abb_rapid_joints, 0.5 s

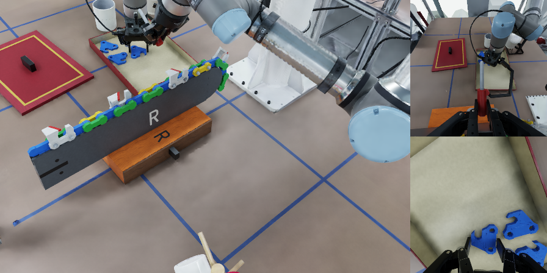R joints 26 -92 113 -80 110 11, 289 -399 17, -10 -15 -98, 83 -56 0, 60. L joints -34 -144 -95 -105 -123 13, 414 -106 280, -3 -50 -87, -100 6 0, 20. Camera 936 621 904, -47 -46 -75, -75 66 7
T_ROB_R: MoveAbsJ [26.4,-91.5,112.9,-80.1,110.3,11.4], vmax, fine, tool0;
T_ROB_R: g_MoveTo 60.0;
T_ROB_L: MoveAbsJ [-34.0,-143.7,-94.7,-105.1,-123.4,12.7], vmax, fine, tool0;
T_ROB_L: g_MoveTo 20.2;

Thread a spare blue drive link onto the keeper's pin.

T_ROB_R: MoveAbsJ [26.4,-91.4,112.8,-80.1,110.3,11.4], vmax, fine, tool0;
T_ROB_R: g_MoveTo 19.1;
T_ROB_L: g_MoveTo 0.3;
